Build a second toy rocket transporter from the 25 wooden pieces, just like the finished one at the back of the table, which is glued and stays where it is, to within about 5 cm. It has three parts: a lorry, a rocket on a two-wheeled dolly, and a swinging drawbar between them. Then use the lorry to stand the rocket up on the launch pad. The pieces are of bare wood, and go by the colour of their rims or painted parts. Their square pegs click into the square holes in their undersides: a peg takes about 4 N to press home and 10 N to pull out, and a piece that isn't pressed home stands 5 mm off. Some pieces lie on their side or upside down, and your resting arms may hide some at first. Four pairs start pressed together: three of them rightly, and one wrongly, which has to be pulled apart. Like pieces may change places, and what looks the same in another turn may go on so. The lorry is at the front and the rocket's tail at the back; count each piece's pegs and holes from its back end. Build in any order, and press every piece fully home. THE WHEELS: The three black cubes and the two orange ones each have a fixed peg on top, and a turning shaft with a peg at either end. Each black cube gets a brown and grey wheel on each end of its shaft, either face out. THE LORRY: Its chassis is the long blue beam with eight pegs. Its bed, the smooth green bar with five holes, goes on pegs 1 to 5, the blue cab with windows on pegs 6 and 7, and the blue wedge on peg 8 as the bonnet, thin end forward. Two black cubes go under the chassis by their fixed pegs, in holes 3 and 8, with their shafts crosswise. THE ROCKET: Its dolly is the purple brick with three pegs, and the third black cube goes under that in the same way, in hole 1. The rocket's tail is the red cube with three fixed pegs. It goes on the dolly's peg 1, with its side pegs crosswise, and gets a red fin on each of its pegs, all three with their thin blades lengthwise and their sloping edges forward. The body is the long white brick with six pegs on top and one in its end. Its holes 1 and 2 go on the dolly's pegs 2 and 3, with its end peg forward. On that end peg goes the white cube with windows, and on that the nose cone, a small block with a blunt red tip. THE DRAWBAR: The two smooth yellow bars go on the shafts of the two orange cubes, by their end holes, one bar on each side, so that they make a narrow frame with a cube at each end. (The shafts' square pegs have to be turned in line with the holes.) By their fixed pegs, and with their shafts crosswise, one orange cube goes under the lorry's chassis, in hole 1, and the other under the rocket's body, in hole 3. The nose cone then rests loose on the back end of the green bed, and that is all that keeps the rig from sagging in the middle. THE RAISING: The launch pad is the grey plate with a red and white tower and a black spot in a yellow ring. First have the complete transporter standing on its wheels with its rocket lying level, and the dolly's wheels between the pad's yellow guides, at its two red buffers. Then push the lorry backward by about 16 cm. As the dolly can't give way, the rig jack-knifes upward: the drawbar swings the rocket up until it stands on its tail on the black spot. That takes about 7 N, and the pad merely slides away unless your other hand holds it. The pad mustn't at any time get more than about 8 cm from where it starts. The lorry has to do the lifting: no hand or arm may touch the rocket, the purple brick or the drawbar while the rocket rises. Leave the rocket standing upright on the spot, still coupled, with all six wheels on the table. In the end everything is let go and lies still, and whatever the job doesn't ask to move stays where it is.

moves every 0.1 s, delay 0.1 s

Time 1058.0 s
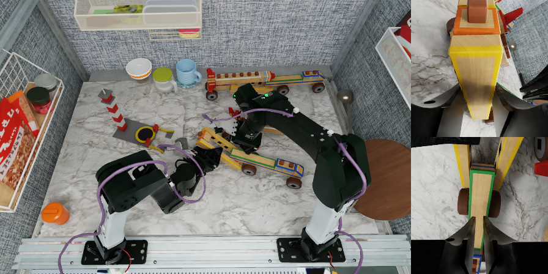C558 R531690355474596502523504597008 L507694361539504592556420480031

R492495502499503485500
R492497501499503486500
R497504500500503489500
R502510498500503492500
R505507497500503495500
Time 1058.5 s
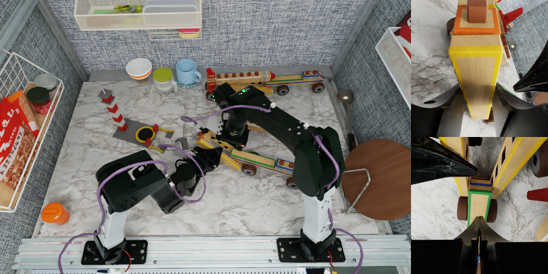C558 R525691357487599501522502597000 L507694361539504592556420480031

R505504498500503496500
R504501499501503497500
R503501499501503497500
R503505499501502497500
R503510499501502497500
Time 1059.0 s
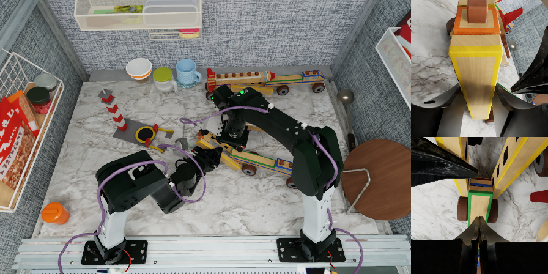C558 R525692356489599501523502597000 L507694361539504592556420480031

R503516498499502497500
R503520497498502497500
R502520497498502497500
R502519496497502497500
R502522495496502497500
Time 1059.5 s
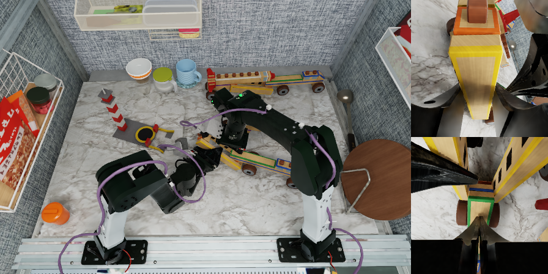C558 R526695356490599500523502597000 L507694361539504592556420480031

R502526494495502496500
R502530493495502496500
R502534492494502496500
R503538491493502495500
R503542490491502495500
R503546489490502494500
R503545489490502494500
R503545489490502494500
R503545489490502494500
R503545489490502494500
R503545489490502494500
R503545489490502494500
R503545489490502494500
R503545489490502494500
R503545489490502494500
R503545489490502494500
R503545489490502494500
R503545489490502494500
R503545489490502494500
R500500500500500500500
hold
R500496501
R500497501
R500493501
R500489500500501499500
R500485500
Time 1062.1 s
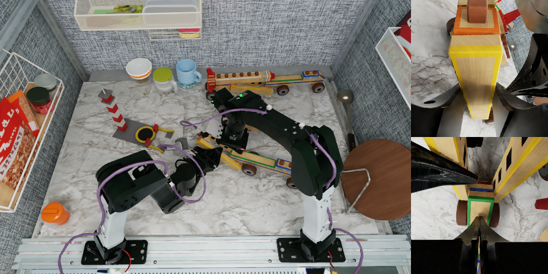C558 R526695356489599500523502597000 L507694361539504592556420480031

R501482499
R502482498500502498500
R503482497500502497500
R503486497500502497500
R503489497500502497500
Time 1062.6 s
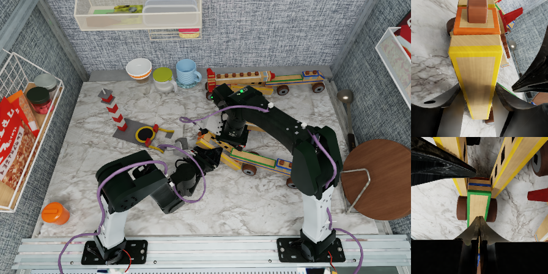C558 R525691357489599501523502597000 L507694361539504592556420480031

R503493497500502497500
R503494498500502497500
R502494499501502498500
R502494499501502498500
R501494499501502498500
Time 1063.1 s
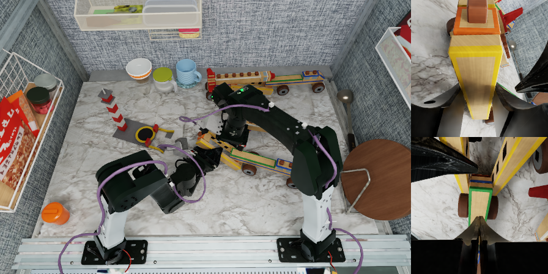C558 R526690356489599500523502597000 L507694361539504592556420480031

R502494499501502498500
R502494499501502498500
R502494499501502498500
R502494499501502498500
R502494499501502498500
R501494500
R500495500
R500496499
R500498499
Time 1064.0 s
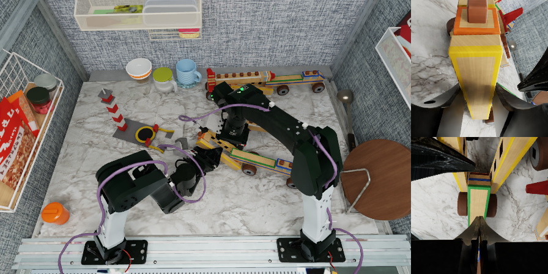C558 R526689357490600501525501597000 L507694361539504592556420480031

hold
hold
hold
hold
hold
hold
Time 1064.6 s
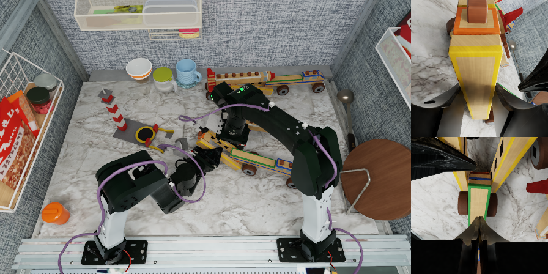C558 R526689356491600501525501597000 L507694361539504592556420480031

hold
hold
hold
R500500500
R501502500
R501502499
R501502499
R501502499
R501502499
R501502499
R501502499
R501502499
R501502499
R501502499
R501502499
R501502499
R501502499
R501502499
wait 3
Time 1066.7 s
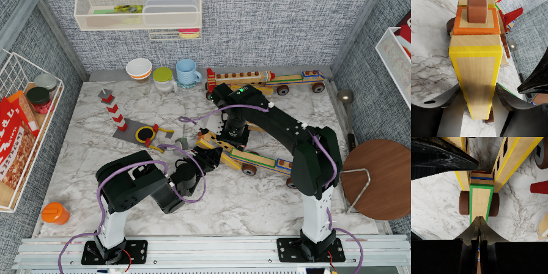C558 R526690356492600500525502597000 L507694361539504592556420480031

R499498501
R496495502
R494491502
R491496503
R489501504
R492509503
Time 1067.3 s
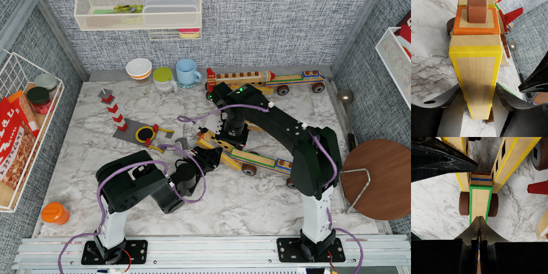C558 R525689356491600502525501597000 L507694361539504592556420480031

R494514504
R496512504
R497511503
R499510501
R499508501
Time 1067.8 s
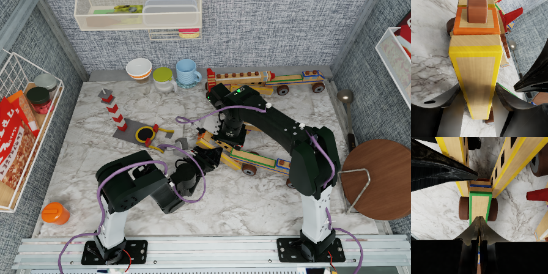C558 R524690357490599502525500597000 L507694361539504592556420480031

R499513501
R499517501
R499523499497500499500
R499527499496500498500
R499527499496500498500
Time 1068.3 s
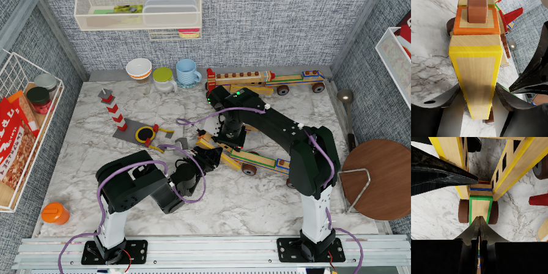C558 R524693356491600502525501597000 L507694361539504592556420480031

R498525498495500499500
R498523497495500499500
R498526497494500499500
R498530496493500499500
R498534495492500498500
R498539493491500498500
R498538494491500498500
R498538494491500498500
R498538494491500498500
R498538494491500498500
R498538494491500498500
R498538494491500498500
R498538494491500498500
R498538494491500498500
R498538494491500498500
R498538494492500498500
R498538494491500498500
R498538494491500498500
R498538494491500498500
R500500500500500500500
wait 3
R499497500
R499493501
R498489501
R497485502500500501500
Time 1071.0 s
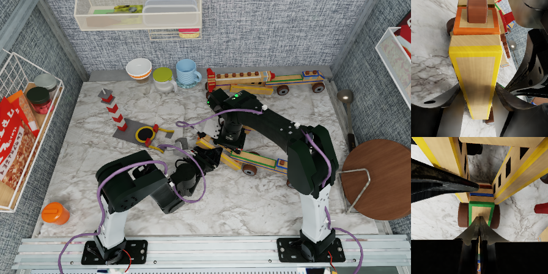C558 R524695356492600501525501597000 L507694361539504592556420480031

R496482503
R497481502
R498486500
R499490499
R500495498
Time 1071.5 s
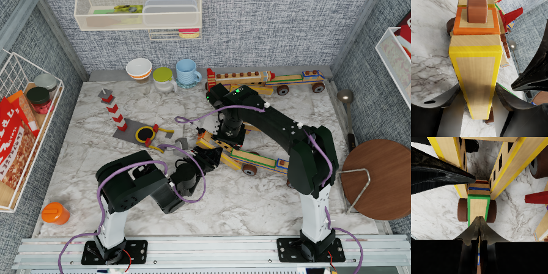C558 R523691357491600502525500597000 L507694361539504592556420480031

R499496499
R498496500
R498496501
R498496501
R498496501
R498496501
R498496501
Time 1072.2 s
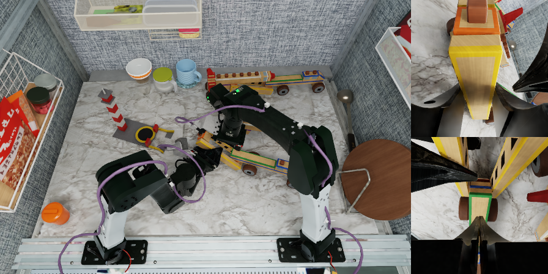C558 R524690357491600501525501597000 L507694361539504592556420480031

R498497501
hold
R500502499
R500502499
hold
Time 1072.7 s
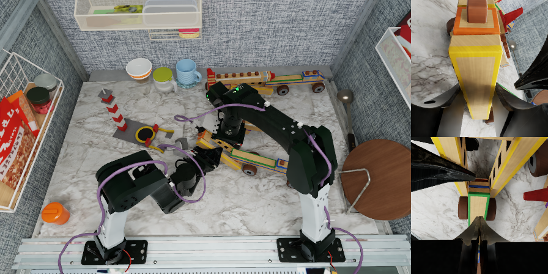C558 R523689357491600501525501597000 L507694361539504592556420480031

hold
hold
hold
hold
R499498500
R499498500
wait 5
R501499499
R502498498
R502505498
R502512498
R502512498
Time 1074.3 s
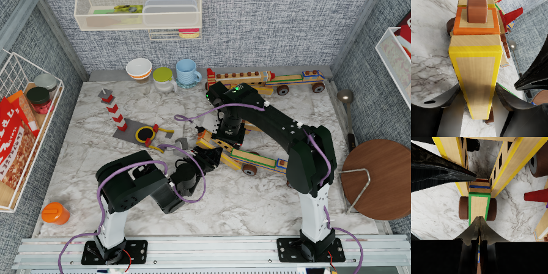C558 R523690357491600501525501597000 L507694361539504592556420480031

R502510498
R501504500
R501503500
R501508500
R501512499
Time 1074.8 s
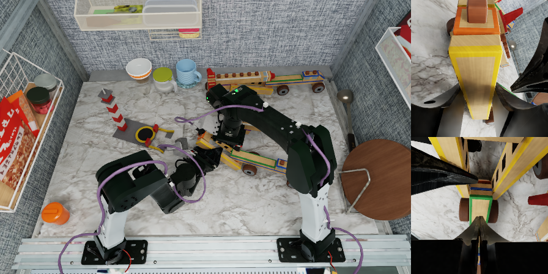C558 R523691357492600500525502597000 L507694361539504592556420480031

R502519498499500500500
R502523497
R501522497498500500500
R501522497497500499500
R501522497497500499500
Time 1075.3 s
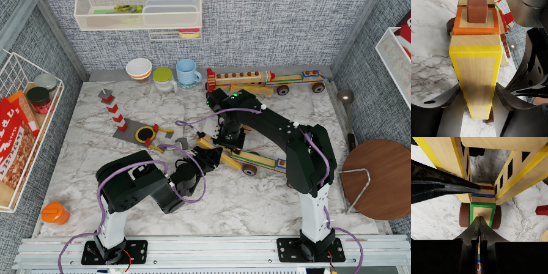C558 R524695356492600499525503597000 L507694361539504592556420480031

R501526496496500499500
R501530495495500498500
R501535494494500498500
R501539493493500498500
R501538493493500498500
R501538493493500498500
R501538493493500498500
R501538493493500498500
R501538493493500498500
R501538493493500498500
R501538493493500498500
R501538493493500498500
R501538493493500498500
R501538493493500498500
R501538493493500498500
R501538493493500498500
R501538493493500498500
R500500500500500500500
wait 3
R500498500
R500493501
R500489501501500501500
R500487501
R502487500
R502484500501500500500
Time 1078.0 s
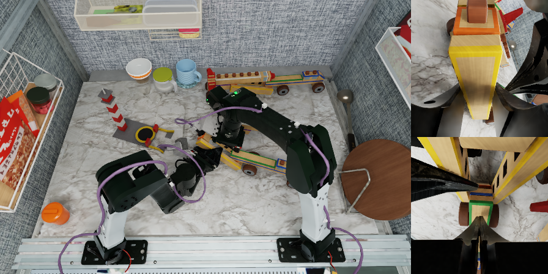C558 R523693357491600500525502597000 L507694361539504592556420480031

R502487500
R503492499
R504495498
R503495499
R502495500
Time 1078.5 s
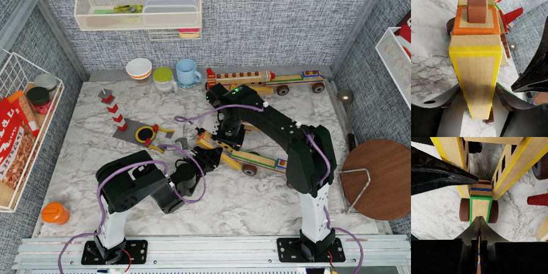C558 R523691357491600500525502597000 L507694361539504592556420480031

R502495500
R502495501
R502495501
R502495501
R502495501
R502495501
R502495501
R502495501
R501496501
R501495501
R501494501
R501494501
R501494501
R501495501
R501495501
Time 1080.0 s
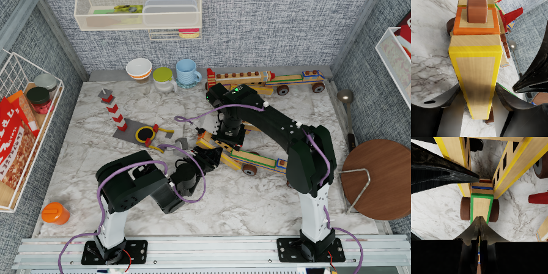C558 R523690356491600499525503597000 L507694361539504592556420480031

R500496501
R500496501
R500496501
R501496501
R501496501
R501496501
R500497501
R500496501
R500497501
R501497501
R501497501
R501497501
R507491498500501505500
R513484496499502509500
R523483491499503516500
R531487487499504521500
R534495484500503524500
R528498488503501527500
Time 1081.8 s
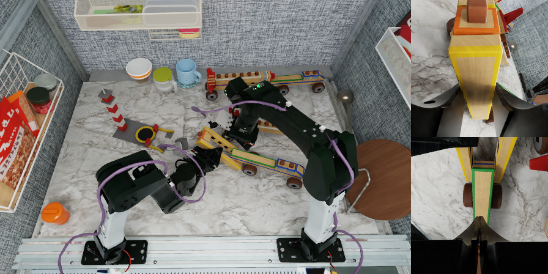C558 R532684353479598500531507595000 L507694361539504592556420480031

R522500492507499528500
R519500494510498528500
R516499496512498527500
R514498497513497525500
R511498499513497522500
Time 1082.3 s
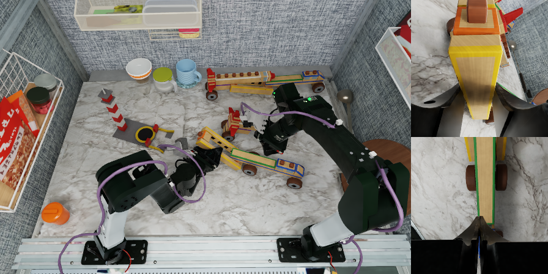C558 R547681348450586511536509593000 L507694361539504592556420480031

R508500499513496519500
R502502500510495514500
R501504501509495512500
R500504501508496511500
R502507500507497510500
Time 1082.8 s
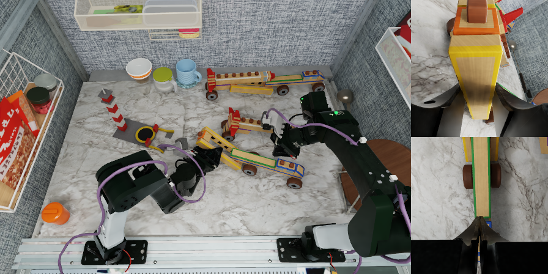C558 R552680347439577520535503594000 L507694361539504592556420480031

R501509500505497508500
R497510501504496506500
R495514502503496505500
R495516501502497505500
R496514501501498504500
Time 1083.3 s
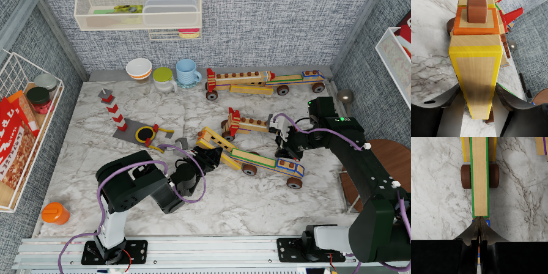C558 R553681346435573523534501594000 L507694361539504592556420480031

R496510502501498504500
R496507502502498504500
R496507501501498504500
R496507501501498503500
R497507500500498503500
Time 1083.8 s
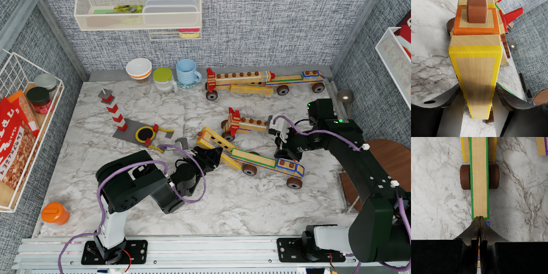C558 R553682347435572523534500594000 L507694361539504592556420480031

R497507500500498503500
R497507500500498503500
R497507500500498503500
R497507500500499503500
R497507500500499503500
R497508500500499503500
R497507500
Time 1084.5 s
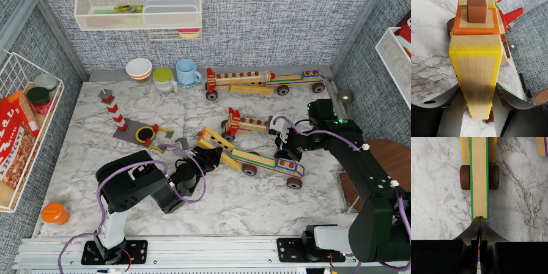C558 R553683347434572523533500594000 L507694361539504592556420480031

R497506500
R497506500
R497505500
R498506499
R498506499
R498506499
R497505499
R497505499
R498505500
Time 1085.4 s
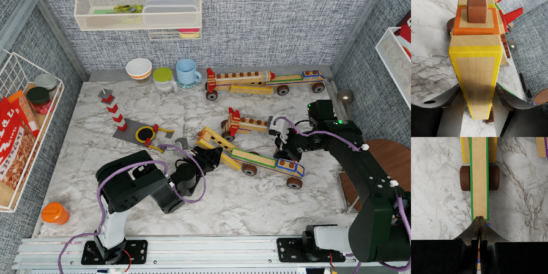C558 R553683347434571523533500594000 L507694361539504592556420480031

R498503500
R498504500
R498504500
R498504500
R498504500
R498504500
R499503500
R499502500
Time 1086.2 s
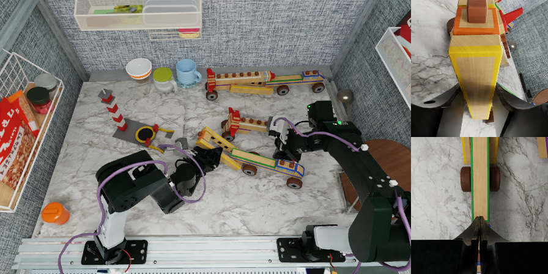C558 R552684347433571523533500595000 L507694361539504592556420480031

hold
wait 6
L503497499502500506490
L506495498504500513490
L509491497506500519490
L512489496508499524490
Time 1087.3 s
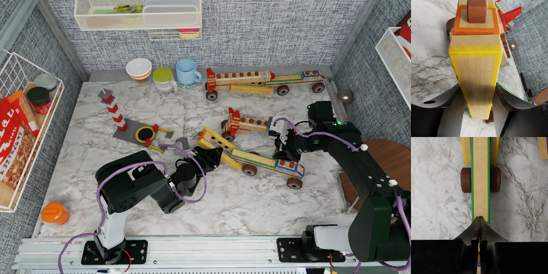C558 R552684347432570523532500595000 L508694361539504592559422478031

L512489496508499526490
L511490496508498526490
L511491497508498526490
L510492497508497527490
L509494497509497527490
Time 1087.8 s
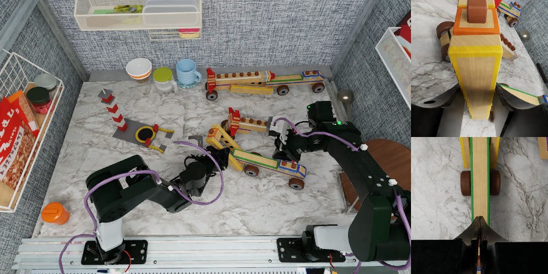C558 R552684347432570523532501595000 L514689359540505592575441471031

L508495498509496527490
L508497498509496527490
L507498499508495528490
L506500500507495527490
L505502500506495525490
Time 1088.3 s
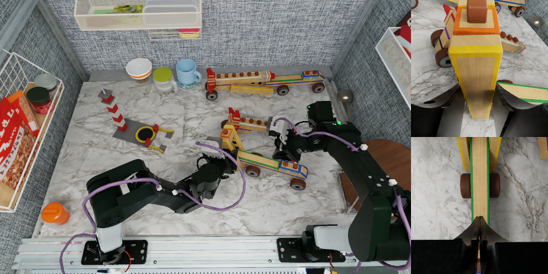C558 R552684347432570523532501595000 L520686356540506592587466464031

L502504501506495522490
L501506502506494520490
L500507502505494519490
L500508503505494518490
L498509504504494517490
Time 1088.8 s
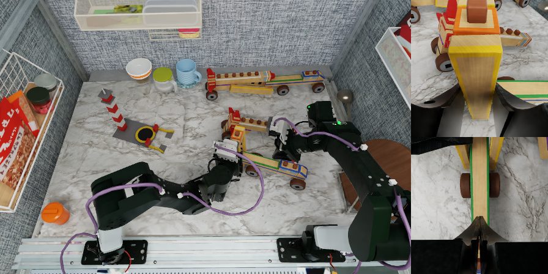C558 R552684347432570523532501595000 L525684354539506592592487462031

L495509505503494513490
L493509506501494510490
L492509506500494508490
L491509506500495507490
L491509506500494506490
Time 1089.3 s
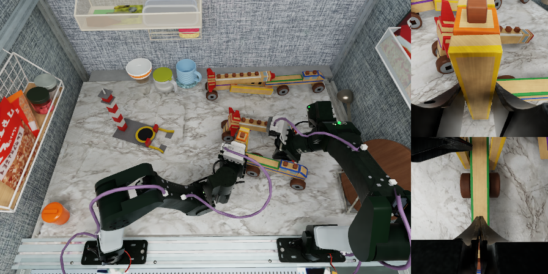C558 R552684347432570523532501595000 L527684354538506592592495462031

L491509506500494506490
L491509506500495506490
L490509506500494506490
L490509506500494506490
L491509506500495506490
L491509506500494506490
L491509506500494506490
L491509506500495506490
L490510506500494506490
L491509506500494506490
L494510504500495506490
L498509503500496506490
L501510502500496506490
L503510502500497506490
L505510501499497505490
L506510500499498504490
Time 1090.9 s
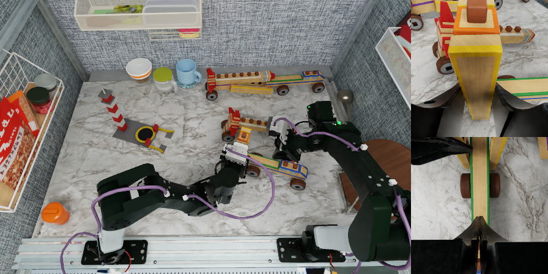C558 R552684347432570523532501595000 L528684353537506593593498463031

L506510500498499503490
L507509499
L506508499
L505505500499499501490
L505505500
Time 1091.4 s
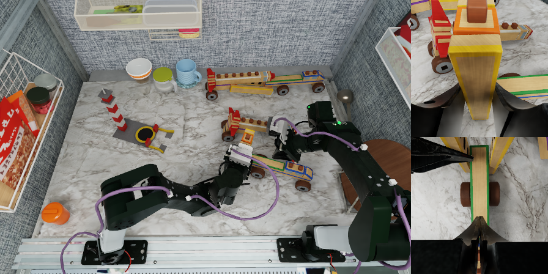C558 R552684347432570523532501595000 L530685353538508592592500462031

L503505500
L503505500
L503505500
L503505500
L503505500
L503505500
L502505500
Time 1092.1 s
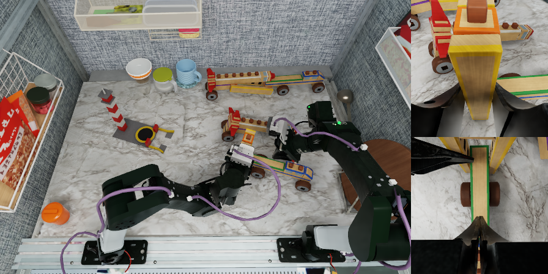C558 R552684347432570523532501595000 L530685353537507592593501462031

L501505500
L501505500
L501505500
L501505499
L501505499
L501505500
L501505500
L501505499
L501503499
L501500500
L500498499
L500496500
L500494499
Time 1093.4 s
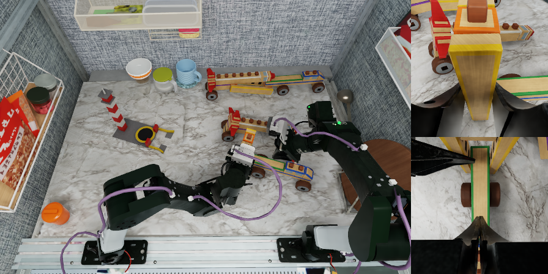C558 R552684347432570523532501595000 L531685353537507593593501463031

L500492499500500500490
L499490499
L499488499
L499488499
L499489499
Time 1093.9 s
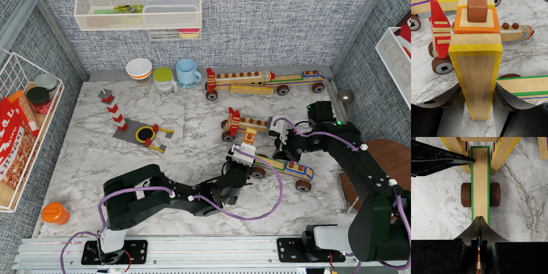C558 R552684347432570523532501595000 L531685353537508593593502463031

L499489499
L498489499
L499489499
L498489499
L498489499
L498488499
L498489499
L498489499
L499489499
L498488499
L498488499
L498488499
L498488499
L498489499
L498489499
L499489499
L499489500
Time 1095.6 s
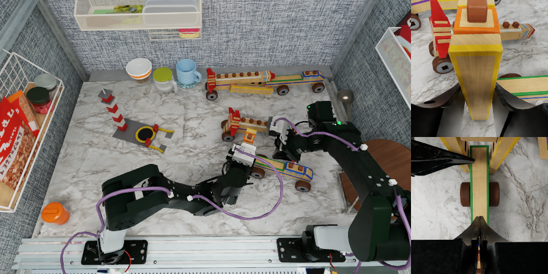C558 R552684347432570523532501595000 L531685353537509593593502463031

L500489500
L500489500
L500489500
L500489500
L500489500
L500489500
L500489500
L500490500
L500490500501500497490
L500490500501500497490
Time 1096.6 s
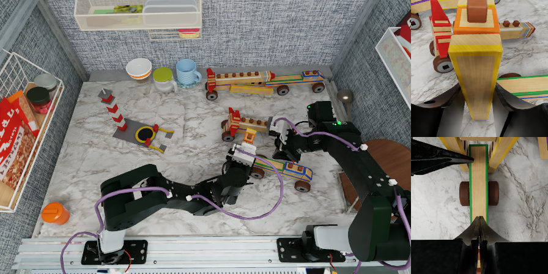C558 R552684347432570523532501595000 L530685353537510592593503463031

L501490500502500496490
L501490501502500496490
L501490501502500496490
L501490501502500496490
L501490501502500496490
L501490501502500496490
L501490501502500496490
L501490501502500496490
L501491501502500496490
L500490501502499495490
L500489500502499495490
L499488500502498495490
L499487500502497494490
L499486500502496494490
L499486500502496493490
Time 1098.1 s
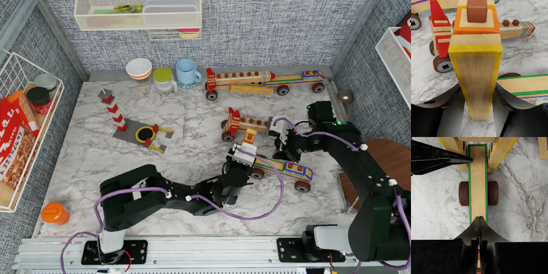C558 R552684347432570523532501595000 L531685352537510592593504462031

L497485501502495493490
L496484502502494493490
L496485503502494493490
L496485503502495493490
L496485504502495493490
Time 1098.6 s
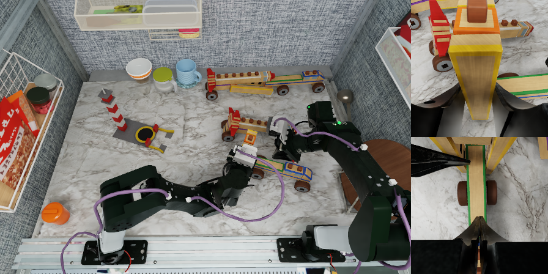C558 R552684347432570523532501595000 L531685351537510592593504463031

L496486504501495493490
L496485504501495493490
L496485504501495493490
L496486504502495493490
L497487504502495494490
L497488504501495494490
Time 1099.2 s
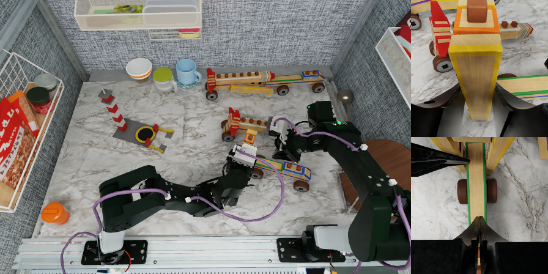C558 R552684347432570523532501595000 L531684351537510593593503463031

L497488504501495494490
L497488504501495494490
L497488504501495494490
L497488504501495494490
L497488504502496494490
L498488503502497495490
L500489503502498495490
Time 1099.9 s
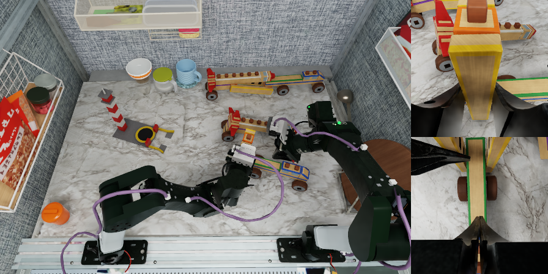C558 R552684347432570523532501595000 L530684352534509594594502465031

L501490502501499496490
L501491502501499496490
L502491502501499496490
L502491502501500496490
L502492502501500496490
L502492502501500497490
L502492502501500497490
L502492502501500497490
L502492502501500497490
L502492502501500497490
L502492502501500497490
L502493502501500497490
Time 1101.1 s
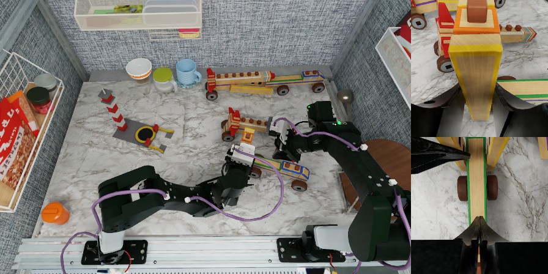C558 R552684347432570523532501595000 L529683352533508594594501467031

L502495501
L502497501
L501498501
L501498501
L501498501
L501498500
L501498501
L501498500
L501498501
L501498501
L501498501
L501498500
R496506501 L501498500
R491512502 L501498501
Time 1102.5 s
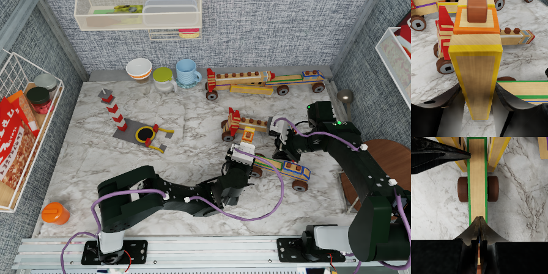C558 R552684347432570523532501595000 L530682352533507594594500467031

R487517503
R484519504
R488516506
R494513507
R498510507
